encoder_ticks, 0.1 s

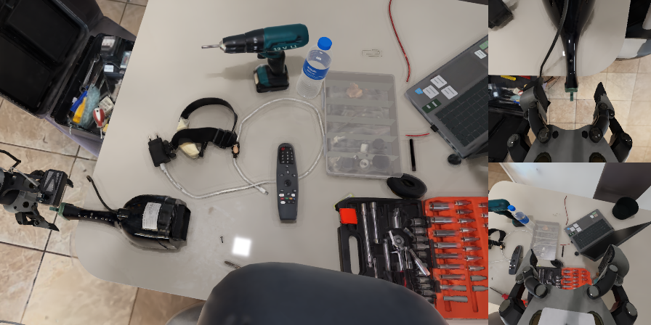R joints -32 -37 77 -100 -29 5 81, 557 -356 375, 78 19 -59, 24 -97 1, 121. L joints 119 25 -67 -85 72 -33 49, 262 474 75, 3 -53 -85, -100 -6 0, 88. Camera 170 44 953, 30 6 -95, 20 -98 0
1688,1628,2930,907,1719,2106,2967,121,3397,2334,1282,1084,2869,1675,2608,88

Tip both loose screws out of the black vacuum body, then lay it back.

1688,1628,2930,907,1719,2106,2967,121,3397,2327,1288,1080,2871,1684,2602,88
